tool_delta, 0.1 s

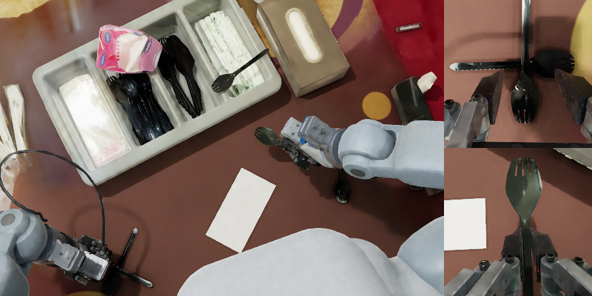R 141 1331 285, -38 90 21, 47 -1 88, 9. L -253 1390 24, 38 91 -17, -40 0 -91, 50. Camera 1449, 0 98 21, 100 0 0

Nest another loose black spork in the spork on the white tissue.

R490428497508500487491 L505500504499501504499
